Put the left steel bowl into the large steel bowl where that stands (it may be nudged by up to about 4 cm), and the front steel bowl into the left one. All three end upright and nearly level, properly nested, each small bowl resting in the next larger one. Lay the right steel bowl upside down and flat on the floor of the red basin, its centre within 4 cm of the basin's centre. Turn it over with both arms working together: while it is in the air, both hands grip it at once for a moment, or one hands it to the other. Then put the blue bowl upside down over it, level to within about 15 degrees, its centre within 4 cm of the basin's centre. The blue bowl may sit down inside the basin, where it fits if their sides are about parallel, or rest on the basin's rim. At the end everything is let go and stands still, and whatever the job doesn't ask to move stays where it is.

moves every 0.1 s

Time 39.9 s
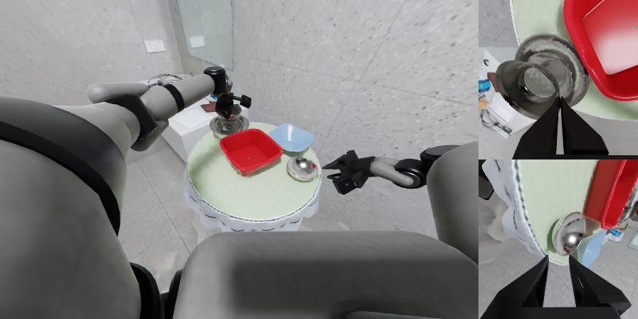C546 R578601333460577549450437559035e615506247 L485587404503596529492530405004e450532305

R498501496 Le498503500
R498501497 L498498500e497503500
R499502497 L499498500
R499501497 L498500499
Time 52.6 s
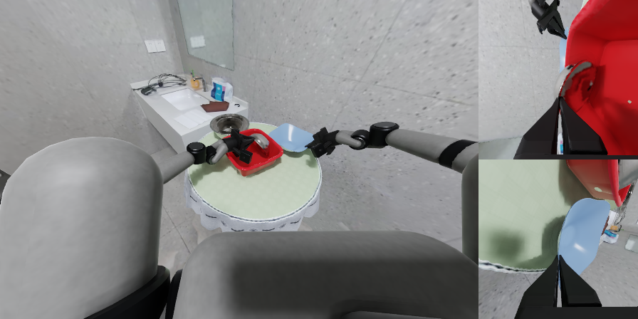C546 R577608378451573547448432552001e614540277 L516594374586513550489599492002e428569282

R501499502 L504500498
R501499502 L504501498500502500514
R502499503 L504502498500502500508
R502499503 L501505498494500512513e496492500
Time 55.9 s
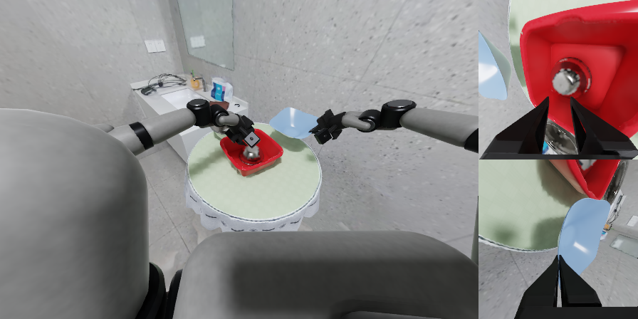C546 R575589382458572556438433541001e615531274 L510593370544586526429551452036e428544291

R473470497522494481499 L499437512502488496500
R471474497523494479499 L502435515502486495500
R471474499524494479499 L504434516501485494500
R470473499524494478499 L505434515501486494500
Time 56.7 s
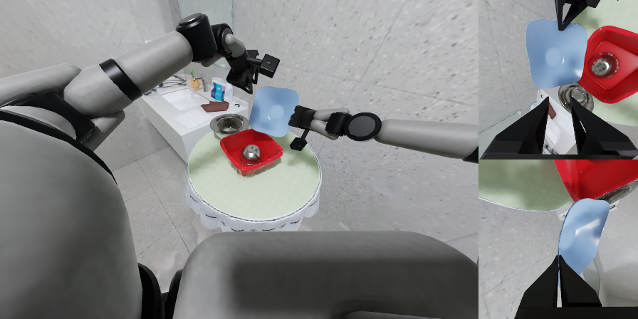C546 R550571380480539590404474490001e615527271 L512543383541578546462561431036e432527294

R466474499522494481499 L505461510501492496500
R470474499520495483499 L505474505501495498500
R480480500514496488499 L504487502
R487485500509497492499 L502494501e503503503
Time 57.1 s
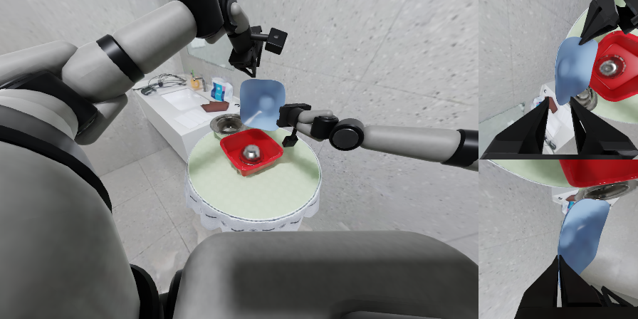C546 R539562380480520596402498480001e613529274 L513533384540577550468563429036e435523295

R496493501504500496499 L501499501e501505503
hold
L502500499
hold
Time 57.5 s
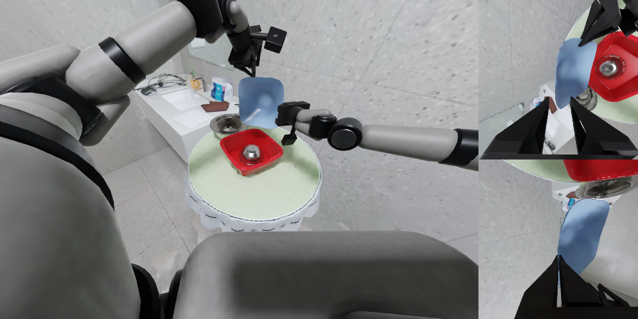C546 R538561380480518596402500480001e613530275 L513533385540577550468563429036e435524296

R502501500
hold
hold
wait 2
L502501503
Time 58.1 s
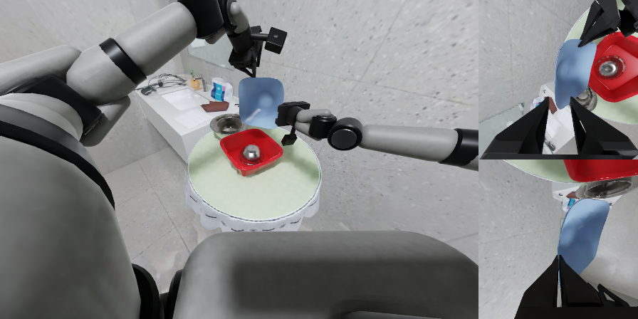C546 R538561380480518596402500480001e613530275 L513533385540577550468563429036e435525296

L504504505
L509509511
L511515516
L515521517500502500500
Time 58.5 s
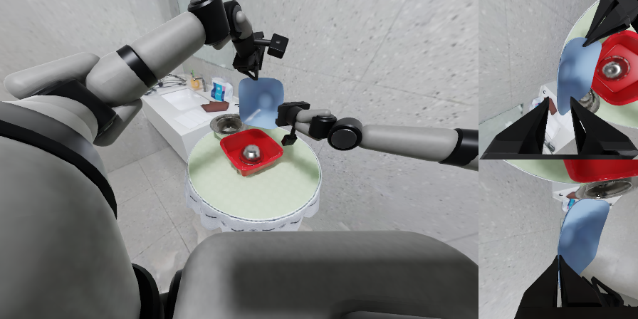C546 R538561380480518596402500480001e613530275 L516538389540577549468562429036e439527299

L517519518
L514516516
L512515513
L509510509501501499494
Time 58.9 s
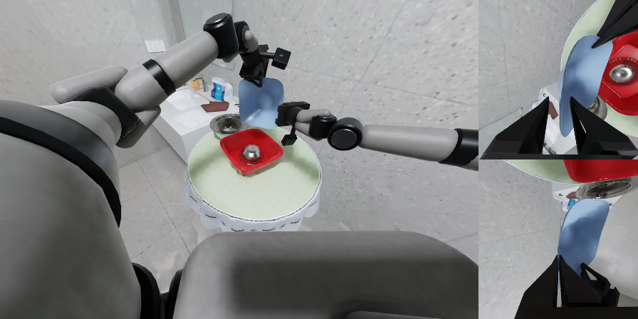C546 R538561380480518596402500480001e613530275 L521545394541577549467562429035e444530302

L506506506501500499494
L503501504502500499485
L501499503501500500489
L500499502501500500476
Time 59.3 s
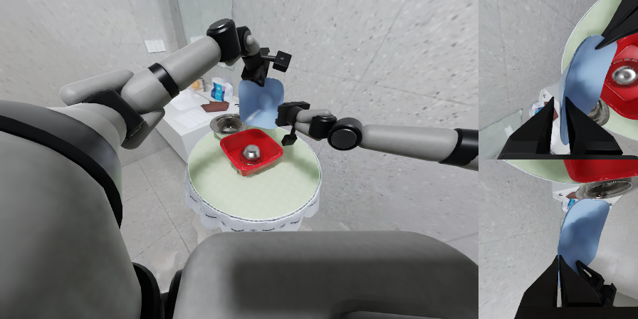C546 R538561380480518596402500480001e613530275 L522546396541577549468563429012e445531303

L500499502501500500482
L500499501501500500494
L500498501
L500498501
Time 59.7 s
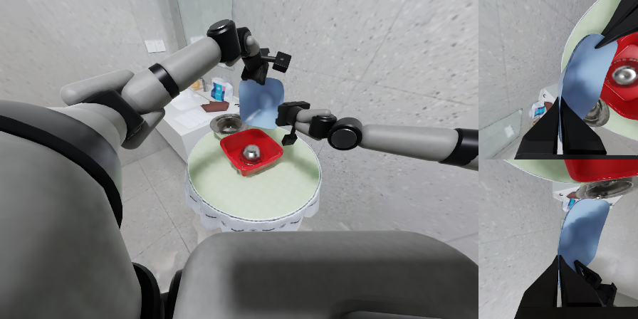C546 R538561380481518596402501480001e613529275 L522546396541577549468563429001e445531303

L499499502
L499498501
hold
R500500499500500500526
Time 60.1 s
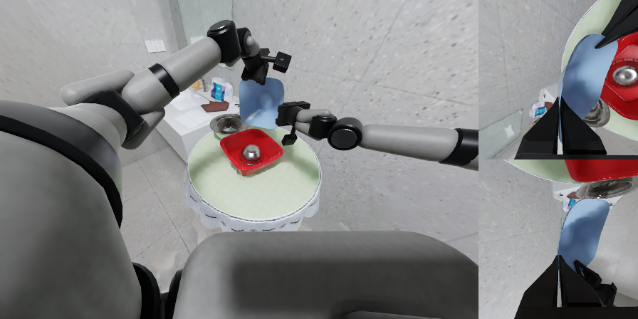C546 R538561380481518596402501480004e613529275 L522546396541576550468563430001e445531303

R499500499500500500526
R499499498500499500520
R499498498
R500497493
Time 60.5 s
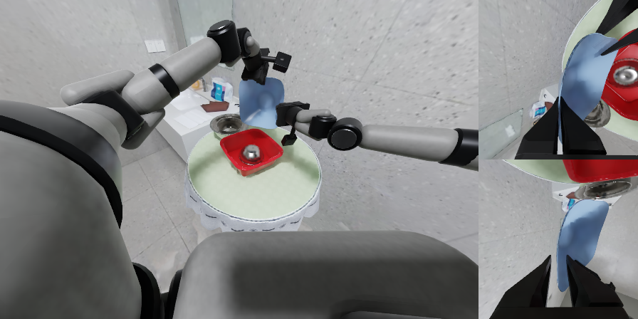C546 R538561379480518596402500480026e613529274 L522546396541576550468564430001e445531303

R502497488
R507494478
R511490471e504473474
R523487467e504465462 L498501496502502498500
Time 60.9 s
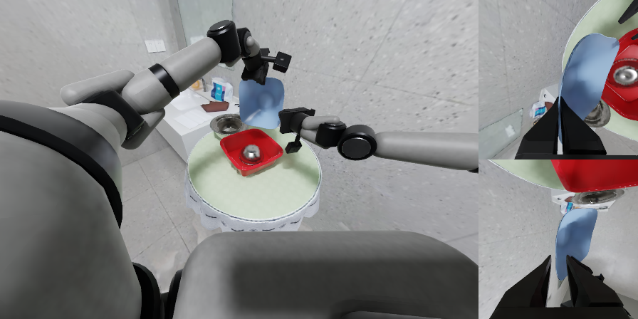C546 R540563369479521595402500478026e615523266 L522546396542576550468564430001e443532302

R532482468 L496502493505504495500
R545482472503502500500 L490507484512507490500
R552486475 L484509479516509486500
R553491480 L479514473519511484500
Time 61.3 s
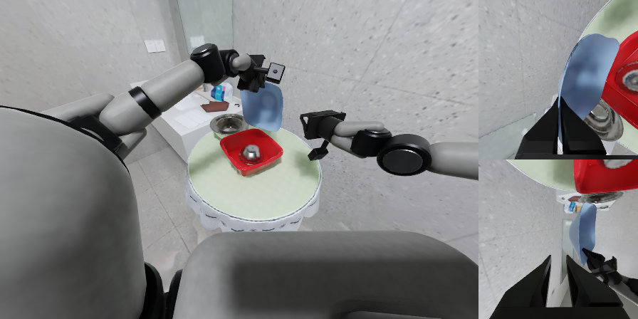C546 R556559358479520596402501479026e615511249 L521547388559557557470581450001e432540295

R547491483 L476517471521512482500
R532491489 L475519469521512481500
R524493493 L477519468521512482500
R513494497 L479516471520511484500
